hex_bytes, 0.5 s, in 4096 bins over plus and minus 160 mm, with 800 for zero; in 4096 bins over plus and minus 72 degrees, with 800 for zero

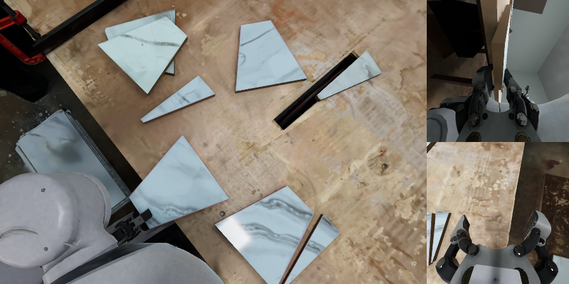R 493 589 -235, 52 59 62, 77 -2 -63, 121. L -160 744 -20, 76 17 62, 13 -99 11, 20. Camera 753, 2 97 23, 100 -2 0

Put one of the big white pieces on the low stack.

8008008008008008000007FF9347CD77F800807FFF
